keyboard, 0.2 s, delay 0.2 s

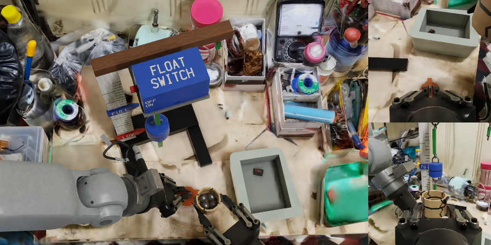R 42 966 207, -61 26 75, 78 2 62, 46. L 10 1118 254, 54 82 21, 37 -1 -93, 6. Camera 1148, 0 93 36, 100 0 0

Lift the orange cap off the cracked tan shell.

R> x46 L> s1 z17
